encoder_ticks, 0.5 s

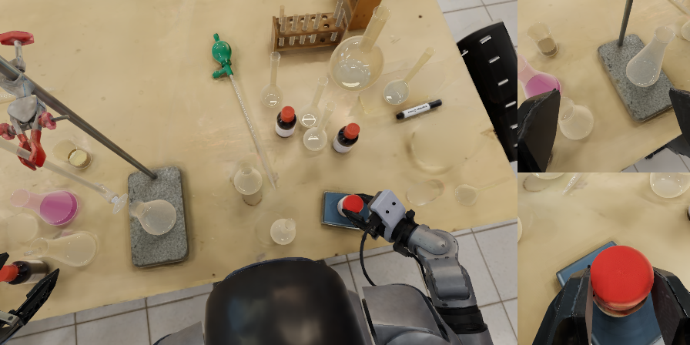R joints 37 -35 -26 -41 26 26 45, 169 -200 60, 66 49 -57, 59 -80 -1, 38. L joints 54 67 93 -6 -44 46 -81, 157 353 230, 71 -37 -60, -45 -89 2, 80. Camera 103 17 691, 27 -5 -96, -20 -98 0
2469,1654,1753,1586,2343,2346,2559,38,2665,2813,3111,1979,1548,2577,1130,80

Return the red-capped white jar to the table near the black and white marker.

2421,1605,1657,1595,2435,2453,2544,0,2665,2813,3111,1979,1548,2577,1130,80
